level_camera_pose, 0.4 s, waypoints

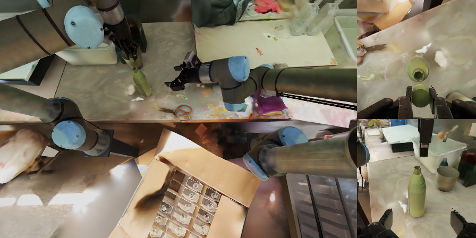R -50 508 392, -78 53 34, 41 0 91, 88. L -230 480 486, 0 100 0, -91 0 41, 28. Camera 774, -3 94 34, 100 3 0
R488627348422553534541500591088 L442620372500600500409500541028

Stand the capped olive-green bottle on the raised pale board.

R459651361416540537541500591088 L442620372500600500409500541000
